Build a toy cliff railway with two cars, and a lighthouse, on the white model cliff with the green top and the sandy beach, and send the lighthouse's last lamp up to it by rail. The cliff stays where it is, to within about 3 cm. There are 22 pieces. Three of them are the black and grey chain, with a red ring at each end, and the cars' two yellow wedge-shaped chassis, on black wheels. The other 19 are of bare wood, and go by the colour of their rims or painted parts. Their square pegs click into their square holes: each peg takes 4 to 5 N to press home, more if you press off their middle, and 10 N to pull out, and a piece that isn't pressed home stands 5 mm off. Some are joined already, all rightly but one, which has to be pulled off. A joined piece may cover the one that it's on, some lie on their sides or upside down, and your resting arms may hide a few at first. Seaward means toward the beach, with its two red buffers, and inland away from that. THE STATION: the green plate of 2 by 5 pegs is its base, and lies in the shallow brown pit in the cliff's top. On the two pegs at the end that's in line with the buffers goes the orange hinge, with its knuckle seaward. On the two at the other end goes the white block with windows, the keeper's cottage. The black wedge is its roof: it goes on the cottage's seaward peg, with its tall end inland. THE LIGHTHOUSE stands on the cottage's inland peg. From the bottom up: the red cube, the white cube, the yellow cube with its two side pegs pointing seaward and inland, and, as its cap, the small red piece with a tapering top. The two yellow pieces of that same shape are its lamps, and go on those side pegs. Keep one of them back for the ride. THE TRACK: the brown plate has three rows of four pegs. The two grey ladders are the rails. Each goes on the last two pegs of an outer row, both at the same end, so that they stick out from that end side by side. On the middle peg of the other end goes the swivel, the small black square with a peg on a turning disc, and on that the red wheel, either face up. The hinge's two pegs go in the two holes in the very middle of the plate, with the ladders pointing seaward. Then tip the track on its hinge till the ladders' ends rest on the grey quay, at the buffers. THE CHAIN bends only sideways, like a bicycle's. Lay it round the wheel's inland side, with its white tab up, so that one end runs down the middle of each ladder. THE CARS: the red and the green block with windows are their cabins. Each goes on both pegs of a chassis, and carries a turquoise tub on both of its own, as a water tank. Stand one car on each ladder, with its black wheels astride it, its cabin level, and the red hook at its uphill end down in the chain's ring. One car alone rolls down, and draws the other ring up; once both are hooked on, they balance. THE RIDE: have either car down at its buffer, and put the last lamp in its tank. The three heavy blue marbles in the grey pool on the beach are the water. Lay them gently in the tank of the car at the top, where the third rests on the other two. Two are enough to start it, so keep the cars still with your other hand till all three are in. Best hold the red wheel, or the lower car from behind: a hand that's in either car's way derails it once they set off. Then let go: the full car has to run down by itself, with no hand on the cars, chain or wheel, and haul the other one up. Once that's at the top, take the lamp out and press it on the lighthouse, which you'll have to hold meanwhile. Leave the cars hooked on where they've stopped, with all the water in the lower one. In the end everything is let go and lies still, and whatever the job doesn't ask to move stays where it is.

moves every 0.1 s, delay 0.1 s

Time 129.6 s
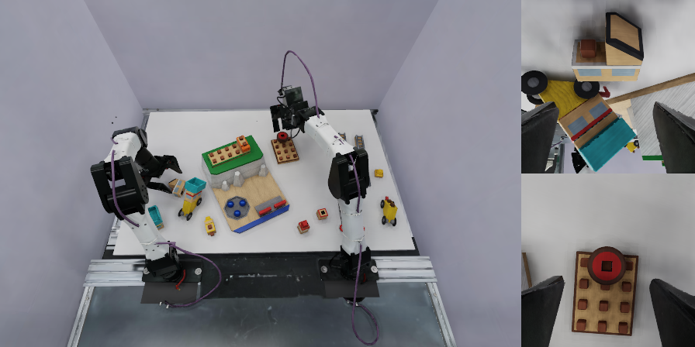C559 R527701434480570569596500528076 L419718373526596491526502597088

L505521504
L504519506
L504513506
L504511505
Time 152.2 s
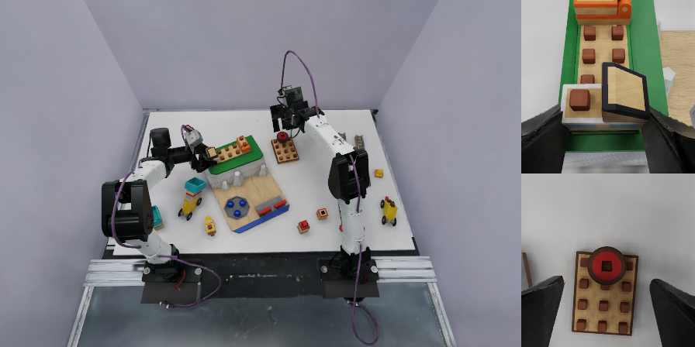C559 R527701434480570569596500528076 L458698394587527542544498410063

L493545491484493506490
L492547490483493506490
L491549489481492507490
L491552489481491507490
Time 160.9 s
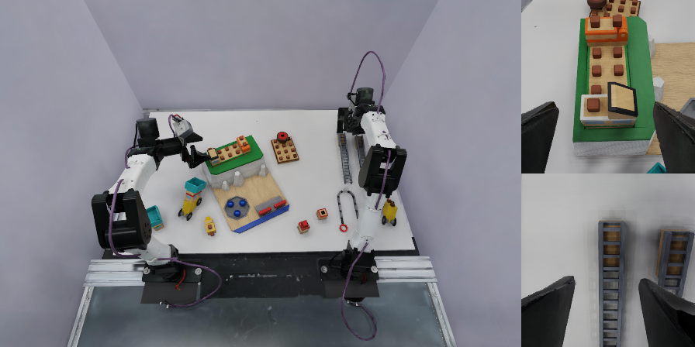C559 R595712434503583556600499496056 L454683392587525542543501410088

R500506500
R500507500
R500507500
R500507500
R500506500
R500506500
R501506500
R501504500
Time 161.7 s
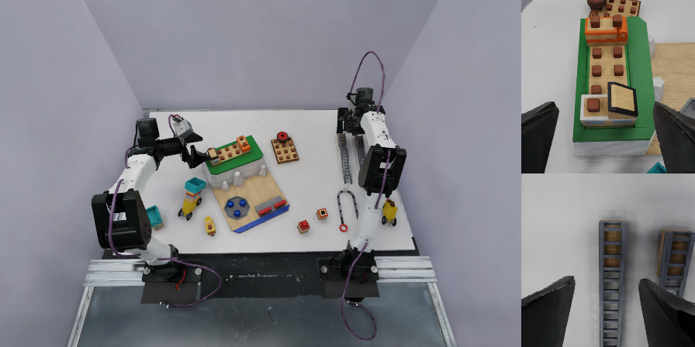C559 R594712434503583555600499496056 L454683392587525542543501410088

R501503500
R501503501
R501503501
R501503501
R501503500
R501503500
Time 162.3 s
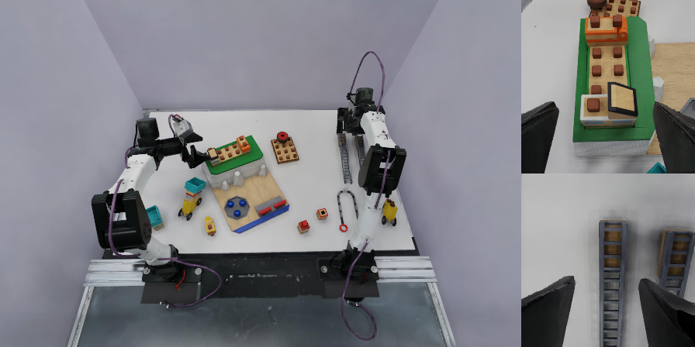C559 R594712434502583555600499496056 L454683392587525542543501410088

R501503500
R501503500
R501502500
R501502500
R501502500
R501502500
R502504501
R502506501
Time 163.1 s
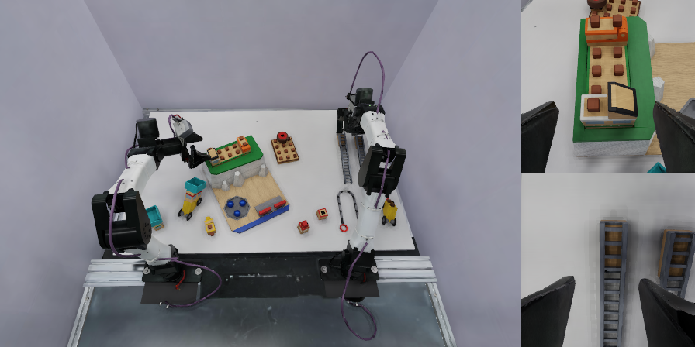C559 R594713434502584555600500497056 L454683392587525542543501410088

R503511503
R504515505
R504520507
R505523509
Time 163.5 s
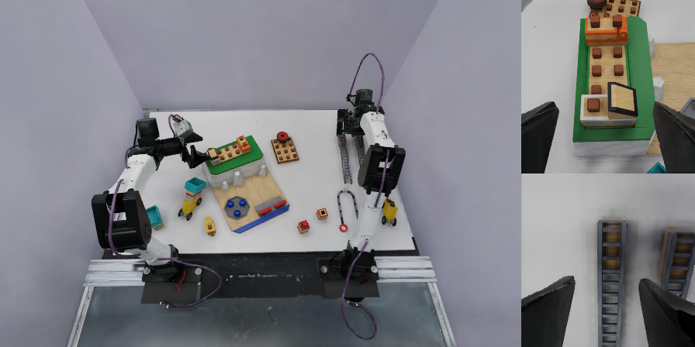C559 R595716434502585553600500497056 L454683392587525542543501410088

R504522510
R503520509
R501516506
R500516504
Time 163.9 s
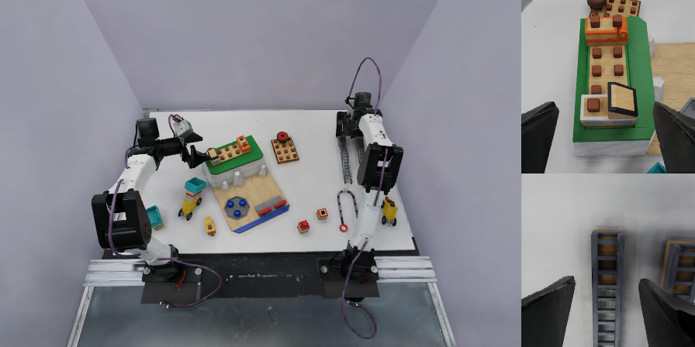C559 R596721436502584554600500497056 L454683392587525542543501410088

R500516502
R500519500
R500519498
R500521497
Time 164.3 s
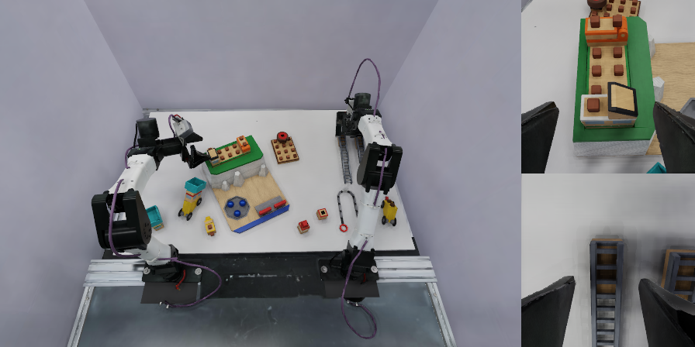C559 R596722438502583555600500497056 L454683392587525542543501410088

R500520498
R500518498
R500517498
R499517498
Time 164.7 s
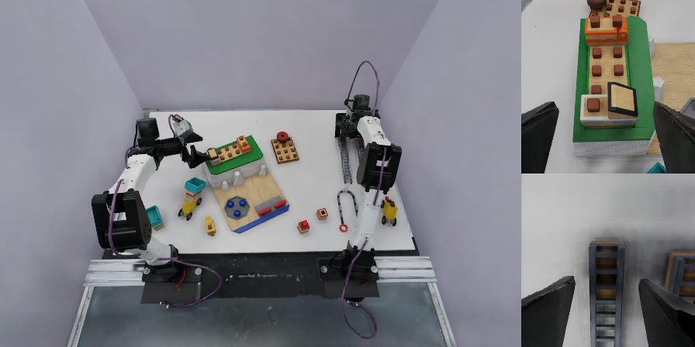C559 R596724438502583555600500497056 L454683392587525542543501410088

R500515497
R499514497
R499513496
R499512496
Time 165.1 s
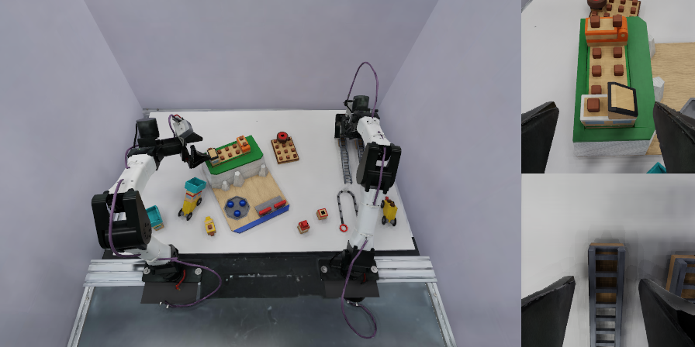C559 R596725438502583555600500497056 L454683392587525542543501410088

R499512496
R499512496
R499512496
R499510496
R500507498
R500507498
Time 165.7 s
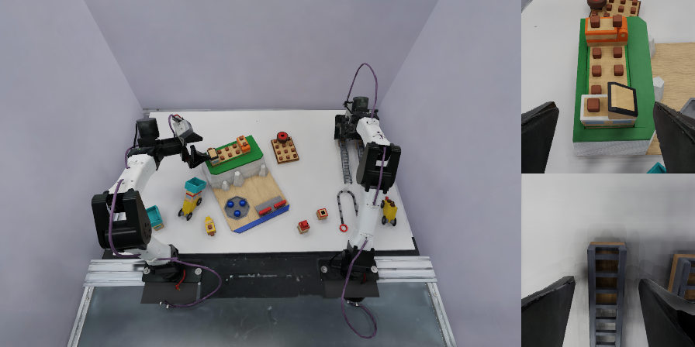C559 R596727438502584555600500497056 L454683392587525542543501410088

R500507498
R499507498
R500507497
R500507497
R499507497
R500507498
R499507498
R500506498
R500506498
R500506498
R500506498
R500506498
R500506498
R500506498
R500504498
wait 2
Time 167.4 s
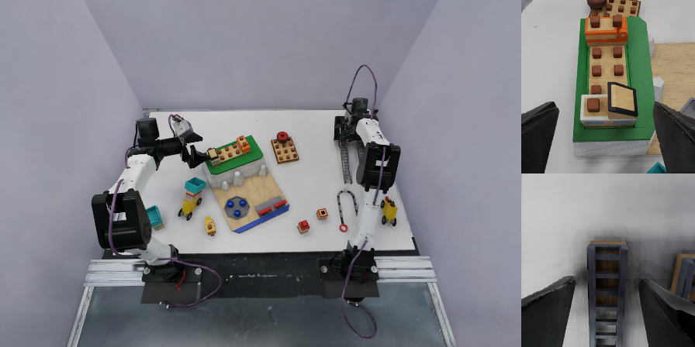C559 R596728437502584554600500497056 L454683392587525542543501410088

hold
hold
hold
hold
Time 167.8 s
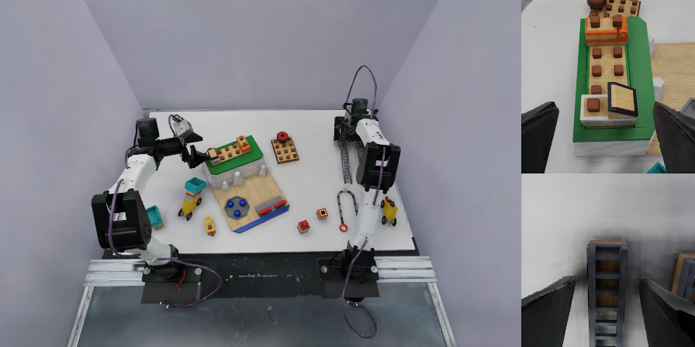C559 R596729437502584554600500497056 L454683392587525542543501410088

hold
R500498501
R500498501501500499462
R500498501501500499462
R500498500501500499472
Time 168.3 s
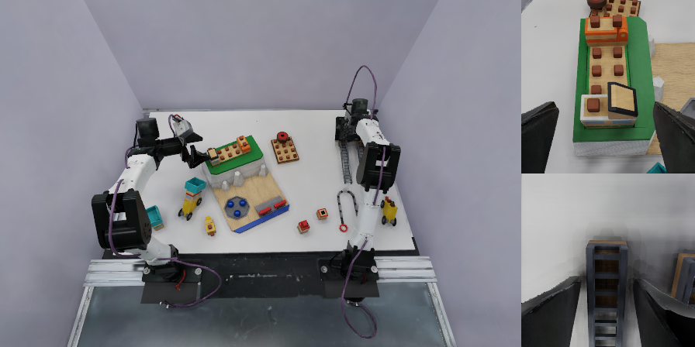C559 R596729437502584554600500497038 L454683392587525542543501410088

R500497500501500500488
R500497500501500500488
R500497500501500499488
R500494500
R500492500
R500483500
R500475500
R500463500
R499450500
R494442500502500499490
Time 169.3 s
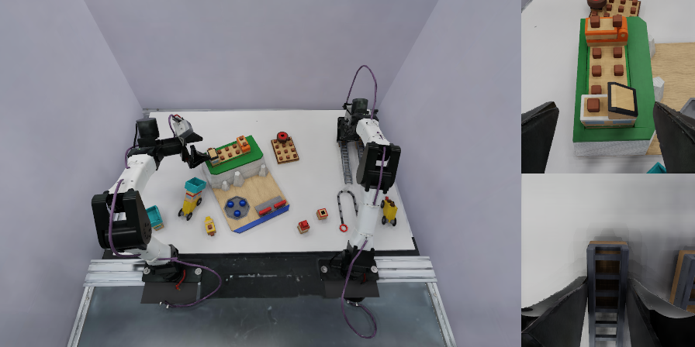C559 R596729436501585553600500497031 L454683392587525542543501410088

R489441496502499499490
R477449485500497500490
R468451478499496500490
R466452481501496499490
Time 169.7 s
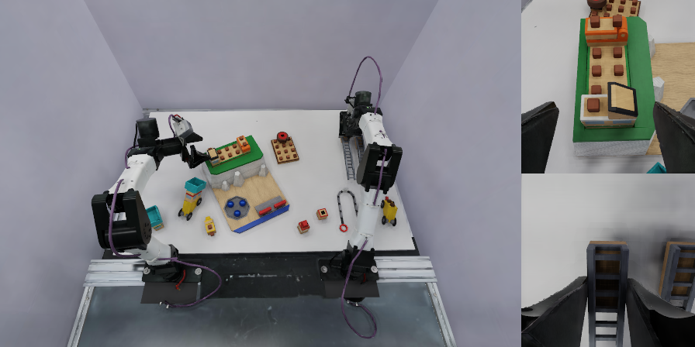C559 R596720436501586552600500497031 L454683392587525542543501410088

R459454479502495499490
R457463475501495499490
R458471472499496499490
R455475473499496500490
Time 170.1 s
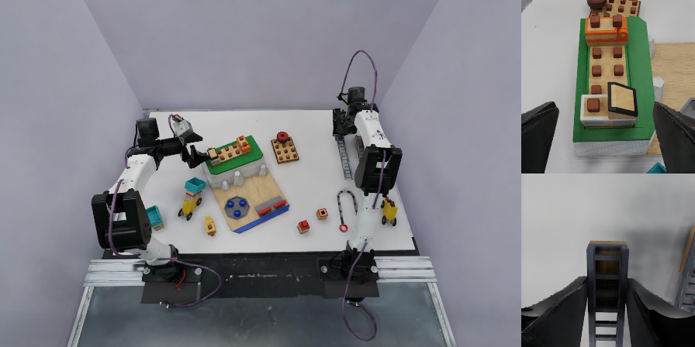C559 R585711431497586551600500505031 L454683392587525542543501410088

R454476475500496500490
R456477476500497499490
R456482479501497499490
R455486482501498499490
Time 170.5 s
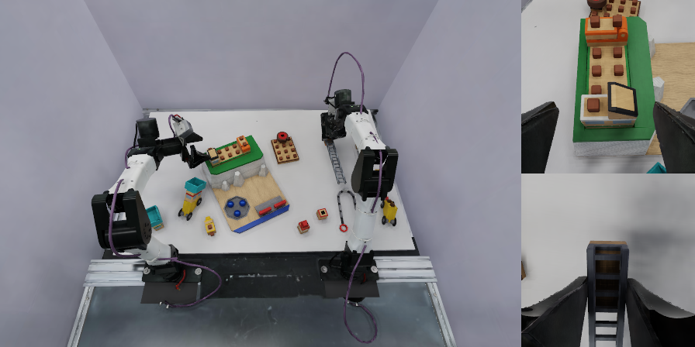C559 R571710424493587548599501512031 L454683392587525542543501410088

R457490483501498499490
R456492488502498499490
R458493490503498499490
R461492493504499499490
